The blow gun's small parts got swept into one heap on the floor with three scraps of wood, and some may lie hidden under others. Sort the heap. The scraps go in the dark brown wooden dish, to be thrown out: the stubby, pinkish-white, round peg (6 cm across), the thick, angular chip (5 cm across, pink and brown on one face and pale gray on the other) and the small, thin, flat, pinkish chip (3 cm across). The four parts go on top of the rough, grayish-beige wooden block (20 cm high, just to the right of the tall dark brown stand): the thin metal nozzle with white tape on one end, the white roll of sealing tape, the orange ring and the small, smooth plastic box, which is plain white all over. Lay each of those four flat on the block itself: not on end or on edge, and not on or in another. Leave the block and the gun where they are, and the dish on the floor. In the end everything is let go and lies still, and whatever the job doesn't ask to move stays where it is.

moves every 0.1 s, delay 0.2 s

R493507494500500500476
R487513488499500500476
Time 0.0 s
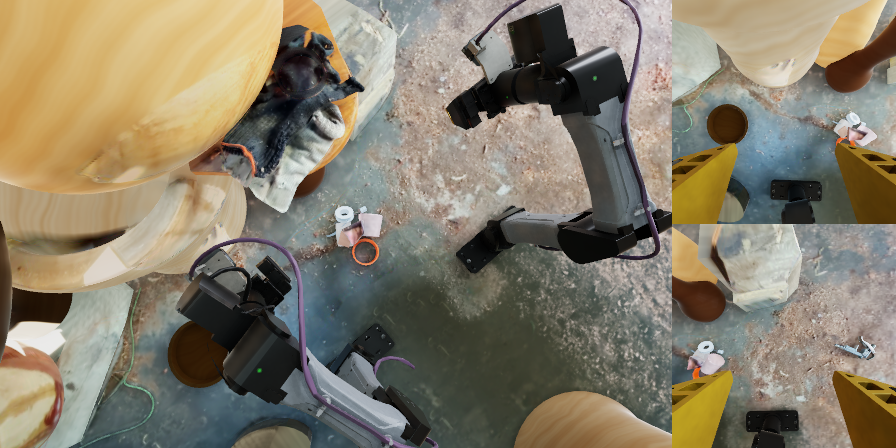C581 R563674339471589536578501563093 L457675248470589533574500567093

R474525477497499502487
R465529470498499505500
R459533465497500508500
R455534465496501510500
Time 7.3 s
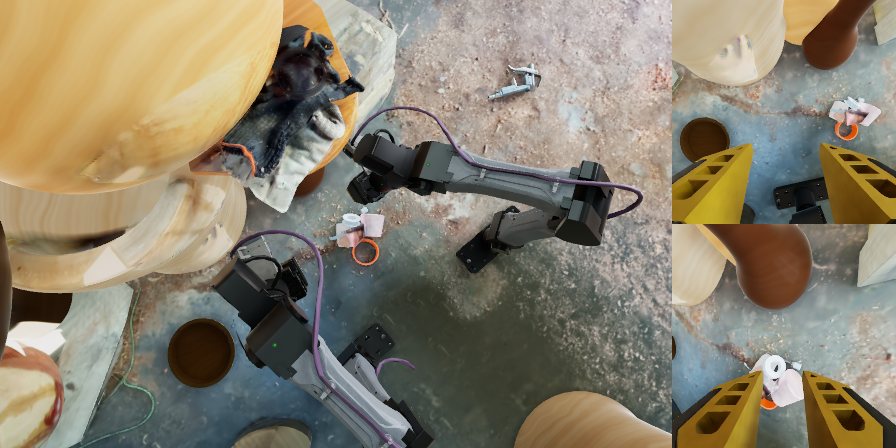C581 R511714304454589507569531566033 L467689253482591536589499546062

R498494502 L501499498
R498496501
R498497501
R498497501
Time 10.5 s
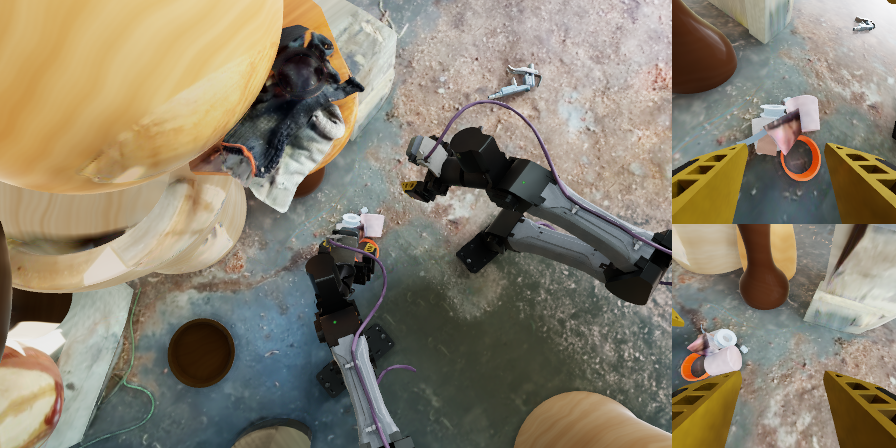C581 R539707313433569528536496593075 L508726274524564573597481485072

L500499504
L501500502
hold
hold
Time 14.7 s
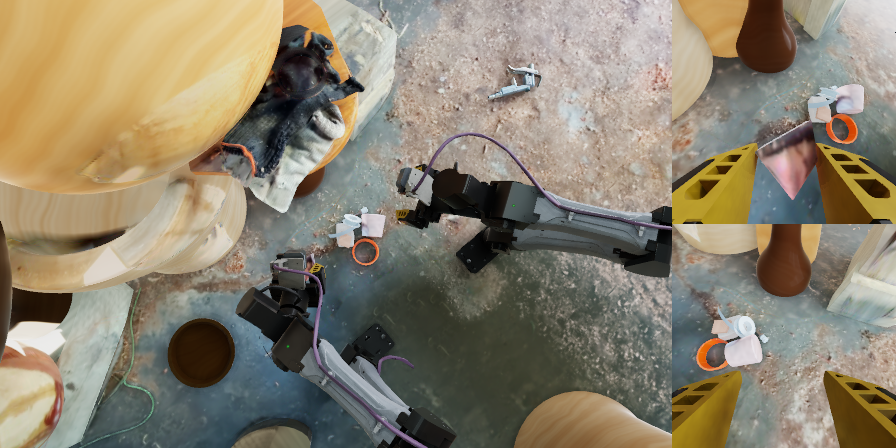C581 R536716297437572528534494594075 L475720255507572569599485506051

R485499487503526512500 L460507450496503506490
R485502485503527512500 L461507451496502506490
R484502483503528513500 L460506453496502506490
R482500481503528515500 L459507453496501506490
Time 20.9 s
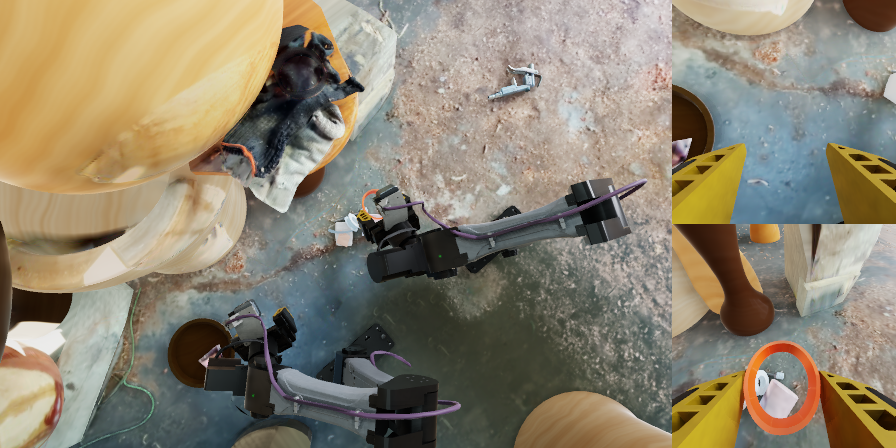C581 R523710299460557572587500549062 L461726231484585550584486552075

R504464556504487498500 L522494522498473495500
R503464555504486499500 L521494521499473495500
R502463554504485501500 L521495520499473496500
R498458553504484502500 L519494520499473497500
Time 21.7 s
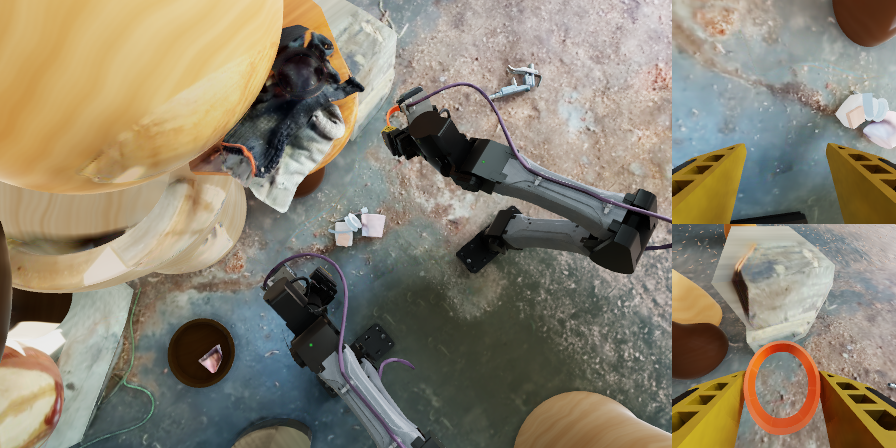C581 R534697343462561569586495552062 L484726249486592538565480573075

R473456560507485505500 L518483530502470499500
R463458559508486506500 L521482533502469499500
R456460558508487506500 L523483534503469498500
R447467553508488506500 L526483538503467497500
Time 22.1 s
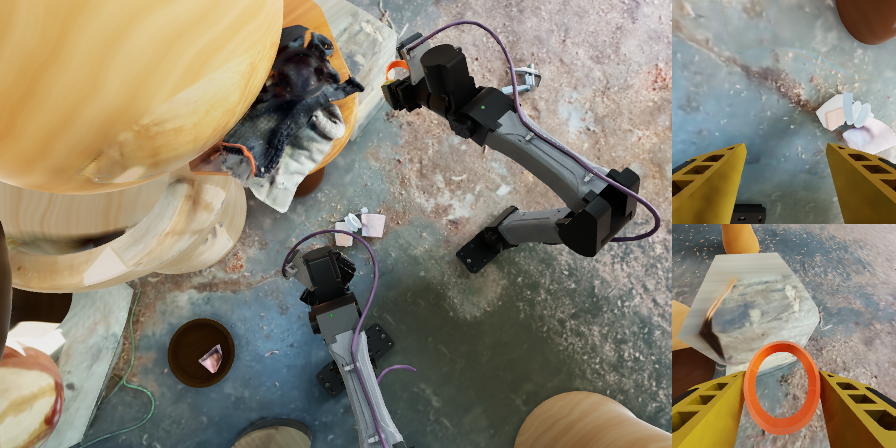C581 R531692365458562566583496556062 L495727257486595529551482584075

R443473548508490505500 L530485540503467497500
R443480542507491505500 L535488544503468497500
R444483540507492504500 L539491545503469497500
R451485533506494504500 L534496541504474499500
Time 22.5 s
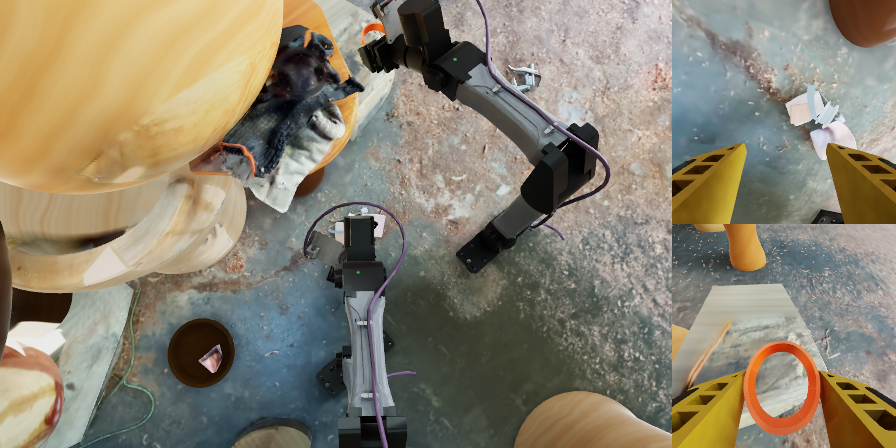C581 R516691384453560564579497561062 L508726270486596523531483594075

R456488526505494503500 L529500536505479500500
R465492513504494502500 L517502525505485502500
R471494506504495502500 L511501522506489503500
R480491498504495502500 L503496518507492503500
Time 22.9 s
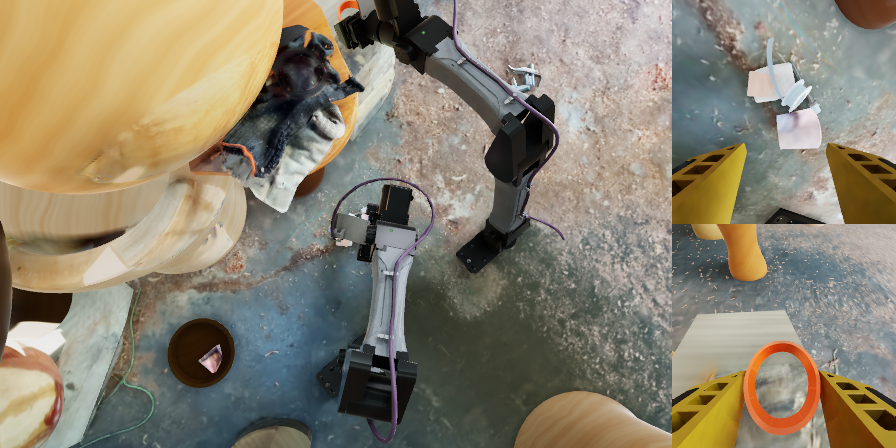C581 R504693396452558565579497561062 L520730280486598517514485598075

R483485496504495503500 L500491517508494503500
R485480496505495503500 L498488515508495503500
R485480496505496503500 L497487514508496504500
R485480496505496503500 L497487513508496504500
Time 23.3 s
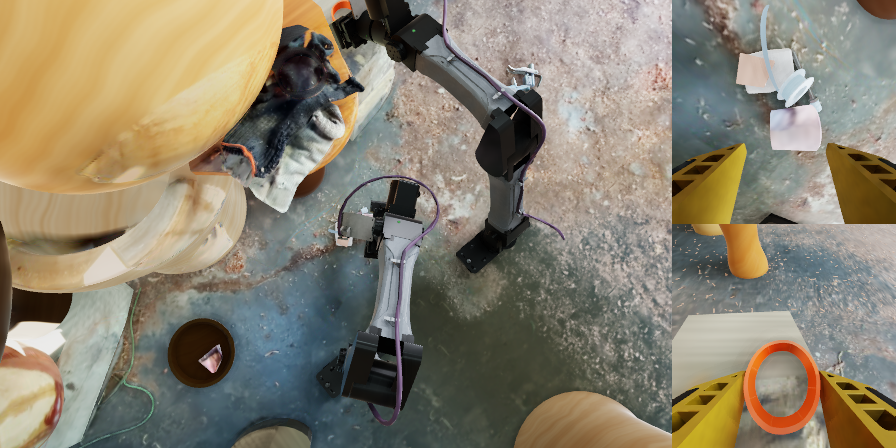C581 R503696397452560564578497562062 L522732281486598516510486598075

R485480496505495503500 L497487513507497504500
R487482496504496503500 L498489511506498503500
R491488497503497502500 L498492507504498502500
R496493500 L499496503
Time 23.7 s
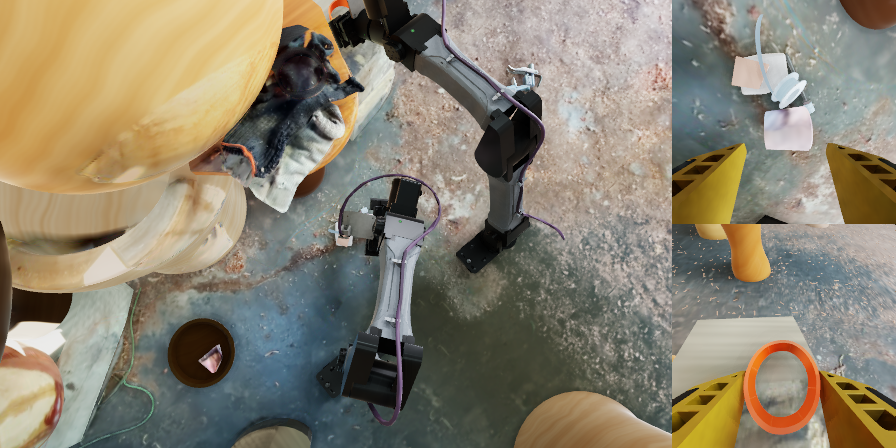C581 R500693396449557564577496564062 L521730284483597520509481598075

R499496501 L500498500
R500496501
R500497501
R500498501
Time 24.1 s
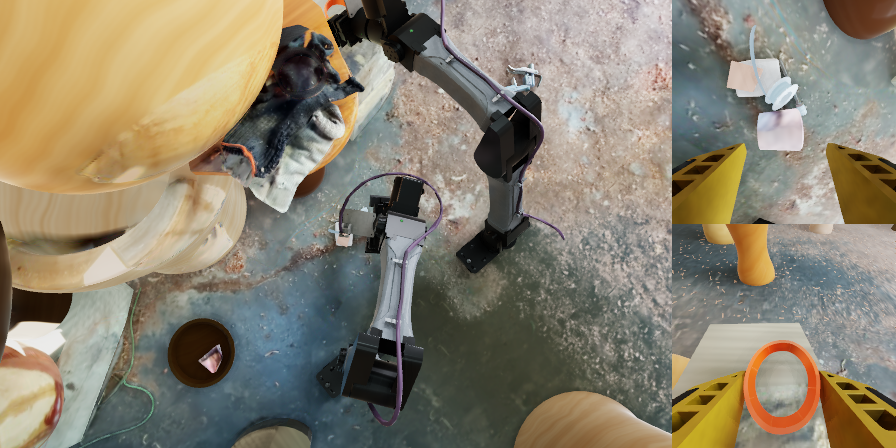C581 R499692395448556564576496565062 L521729284481596521507480598075

R500497501
R500498501
hold
hold
hold
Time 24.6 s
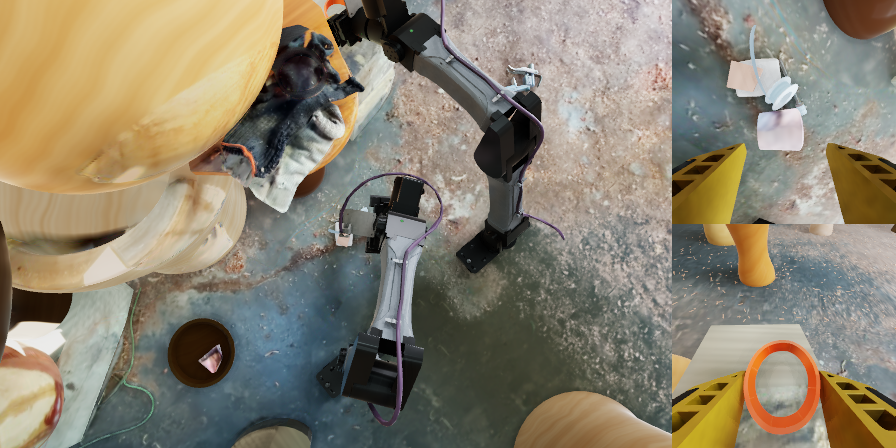C581 R499691396448556565576496565062 L521729285481596521507480598075

hold
R499506501499500499500 L500506500499501500500
R498512501 L500513501497501501500
R497516501498500498500 L500521501495501501500
R497520501497500498500 L499530501492501502500
R497522500496500497500 L499534500491501502500
R497519499497500497500 L499533500491501502500
R498514499497500498500 L499526500493501501500
R499510498 L498523500494501501500
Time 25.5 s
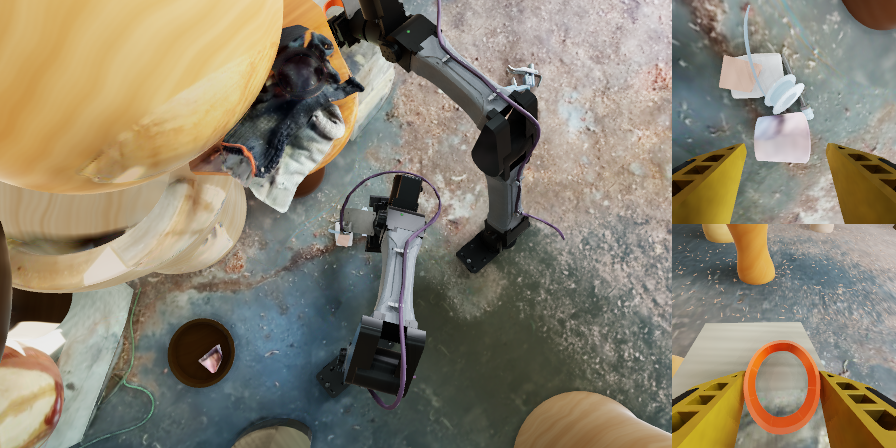C581 R498695396448557564576496565062 L521736285480597515508486599075

R499508498 L498519500495501501500
R499508498 L498517499496501501500
R498508498498500499519 L498514499496501501500
R498508498498500499519 L498512498496501501500
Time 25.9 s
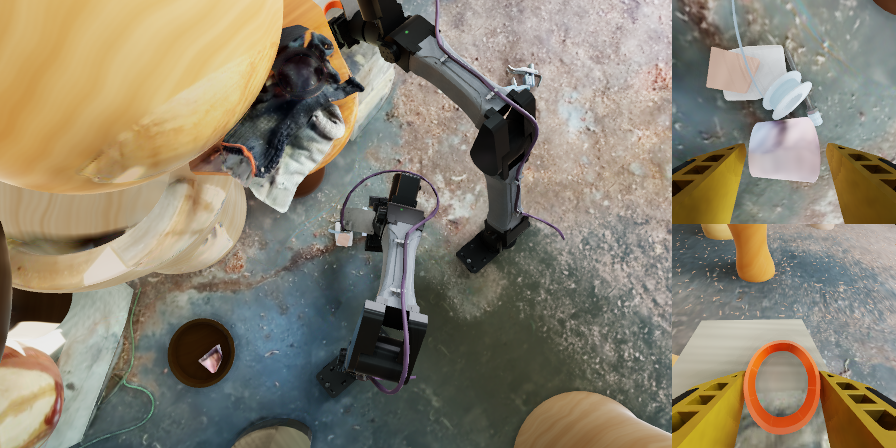C581 R498696396449558564576496565062 L521740285479597512508489599075

R499502497499500499511 L498512497496501501500
R500496497500500500500 L498511497496501501500
R503478495503500502500 L498511498496501501464
R505462493505500504500 L498511498496501501464
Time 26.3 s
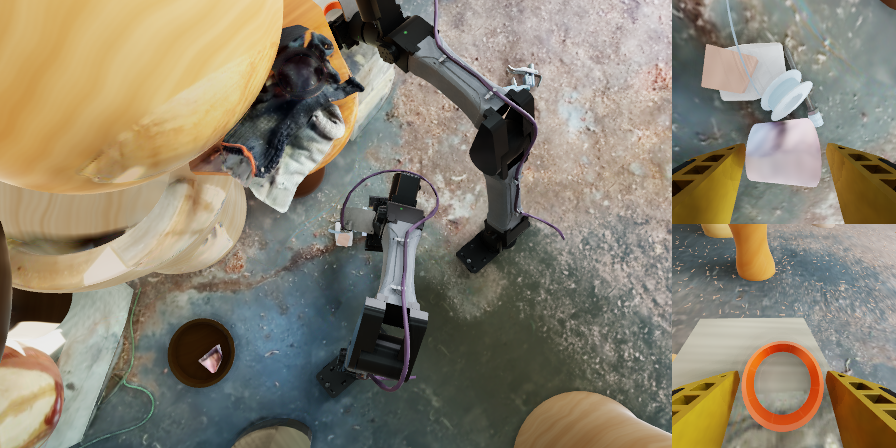C581 R498697396449558563576496565080 L521740285479597512508489599075

R508448491507500506500 L498509498497501500481
R510434488510500508500 L498508498498501500487
R521433478509500507500 L499508498498501500487
R532439468508500506500 L500508498498502500487
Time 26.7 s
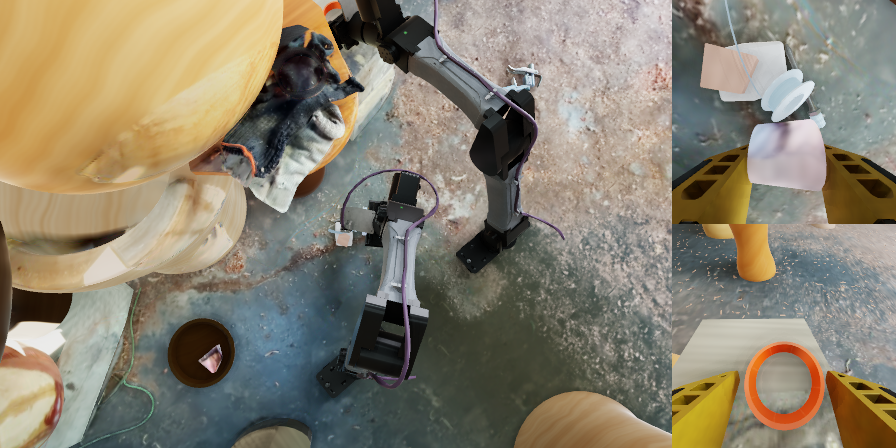C581 R498694396448556564576496565080 L521741285479597511508490599054

R542459459503501504500 L500496497
R547477457498502504500 L499485497
R548489459492505505500 L499463497
R548494458487507507500 L498441496
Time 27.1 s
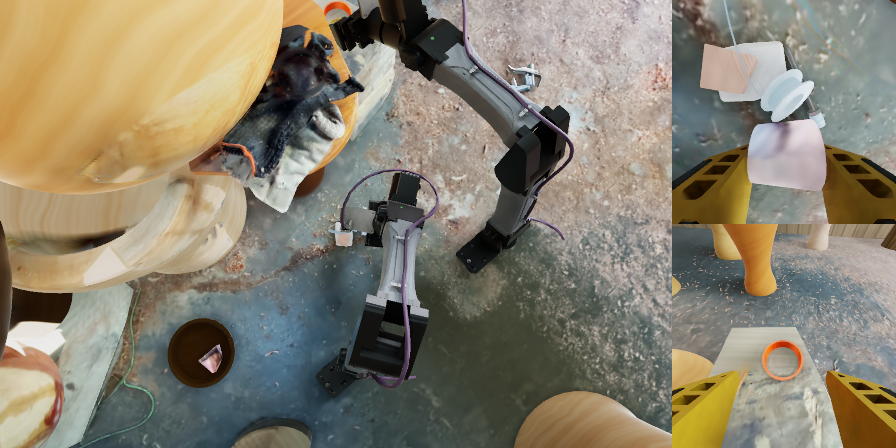C581 R507680385445551566576496565080 L521741285479597511509491599054

R550500457482510508489 L479437482498503500490
R551507452477512508489 L459440465498506501490
R543518446474513508493 L440456448496511502490
R536527441472513508500 L434472441494516502490
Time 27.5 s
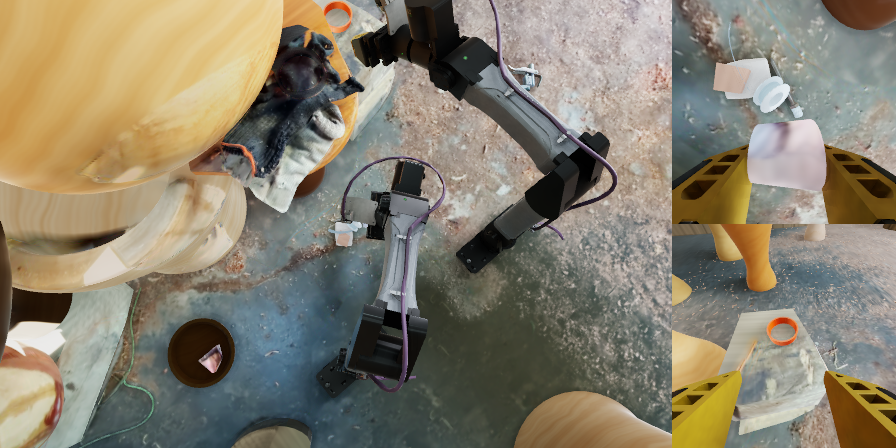C581 R519678373446555563579509560070 L517726287479597513511489599054

R528534439470514508500 L439490440492521503490
R521537438470514508500 L446498446493524502490
R512537436470514509500 L452500454495525501490
R508537437471514509500 L455499461498525501490
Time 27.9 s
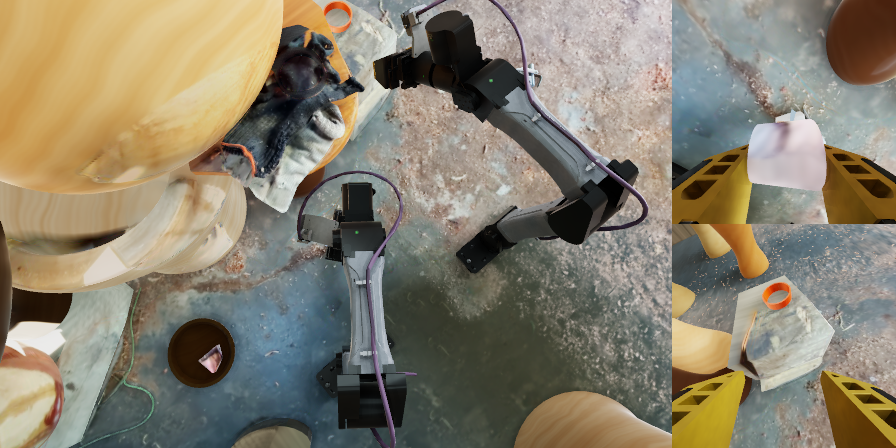C581 R527684359448565556584529545070 L494720271477597511521494598054

R506537440471515508500 L457499466500525501490
R504537442471516508500 L458499469501526501490
R503538444471516508500 L459498472502526501490
R503538444471517508500 L459498474503526502490
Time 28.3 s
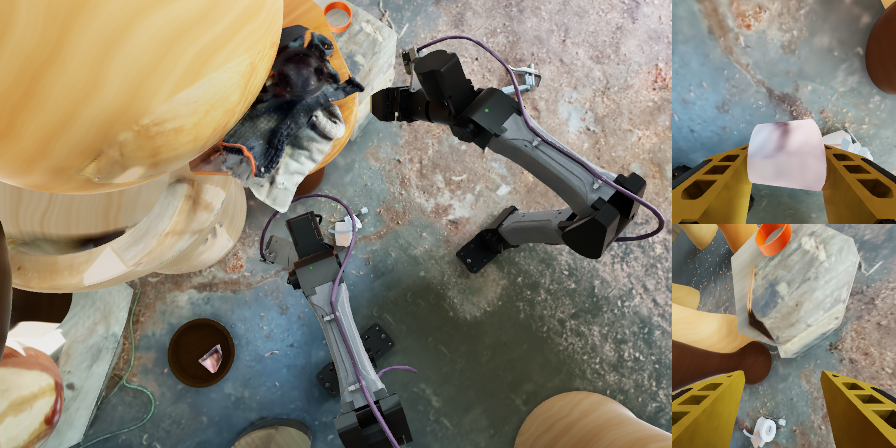C581 R525694341447573543585545527070 L477722257479597508536500593054

R503536445472517508500 L459498475503527502490
R501534446472517509500 L459498475503527502490
R498532449473517510500 L456498475503527503490
R496531451474518510500 L454499476503528503490
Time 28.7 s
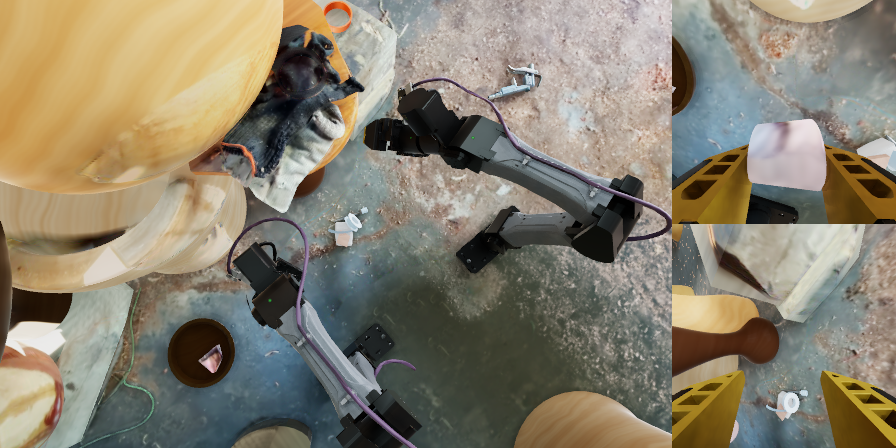C581 R522706324447580529584554504070 L461722245480598509551502586054

R494530451474518510500 L447497477503529503490
R493530452474517511500 L441492478504529505490
R492529453477516510500 L436491477505530507490
R491529454479516510500 L435493474505531507490
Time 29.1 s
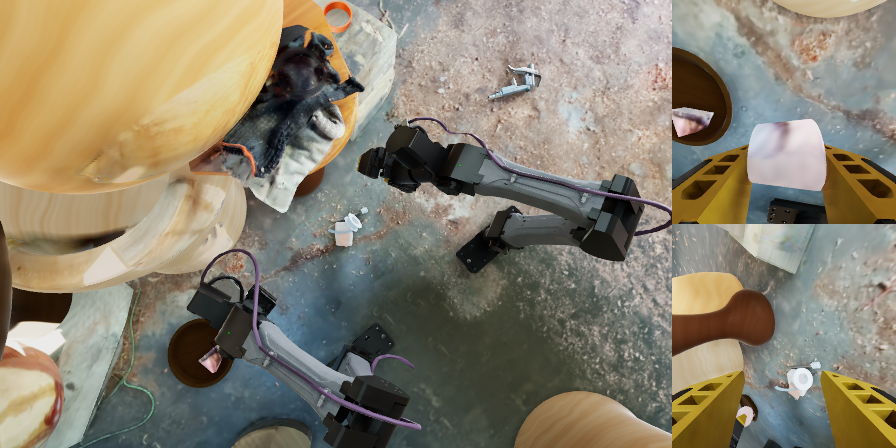C581 R519718308445582516579558479070 L445725232485598509567503575054

R490527458484513508500 L436496474504529506490
R490528464488511506500 L437498474504527506490
R492525476493510504500 L448502480505521505490
R495523486497509502500 L458504484505516504490
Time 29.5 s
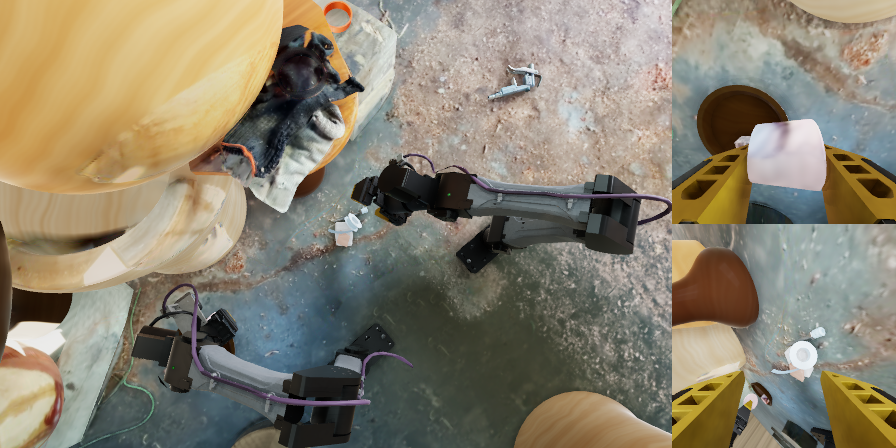C581 R515726292439579505573558463070 L423727220485598512581505558054

R501515498500509501500 L474507493506511503490
R505510504501508500500 L483508500506508503490
R508508507501506498500 L491502505506505503490
R511510506501505497500 L493496508506503504490
